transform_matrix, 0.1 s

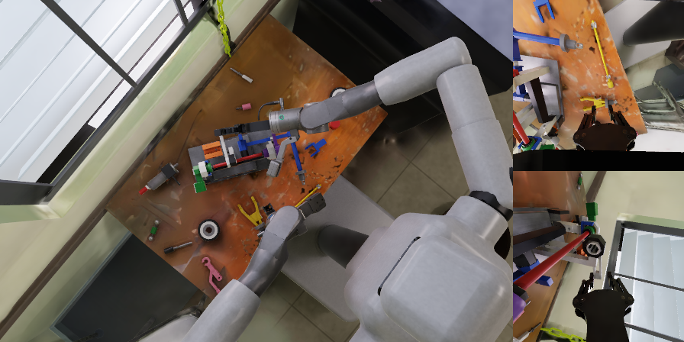R 544 -10 174, 69 69 -24, 5 29 96, 33. L 294 84 95, 9 1 -100, -91 40 -8, 29. Camera 368 78 1330, 3 -6 -100, -78 -62 1
right matrix: -0.726 0.046 0.686 0.544 0.667 0.287 0.687 -0.010 -0.165 0.957 -0.239 0.174; gripper: 0.033
left matrix: -0.401 -0.911 0.091 0.294 -0.915 0.403 0.006 0.084 -0.042 -0.081 -0.996 0.095; gripper: 0.029

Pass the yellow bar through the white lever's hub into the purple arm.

right matrix: -0.726 0.047 0.686 0.544 0.668 0.288 0.687 -0.010 -0.165 0.957 -0.240 0.174; gripper: 0.032
left matrix: -0.322 -0.945 0.053 0.281 -0.947 0.322 0.004 0.081 -0.021 -0.049 -0.999 0.077; gripper: 0.030
